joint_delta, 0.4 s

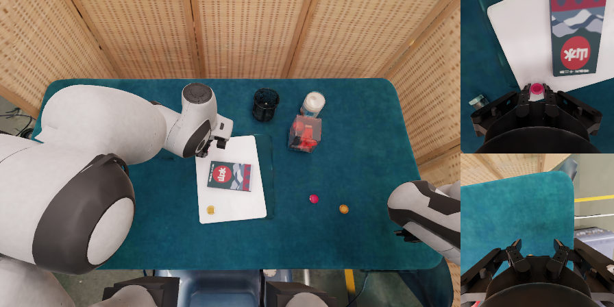R joints -12 -6 -32 -160 -7 155 13, 281 -504 105, 0 0 -100, -100 9 0, 74. L joints -14 27 -5 -128 7 154 30, 511 74 26, -1 2 -100, -98 18 1, 27. Camera 159 -22 860, 37 1 -93, 4 -100 0

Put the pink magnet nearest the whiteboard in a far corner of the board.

R500500500500500500500501 L504511498509483507519473
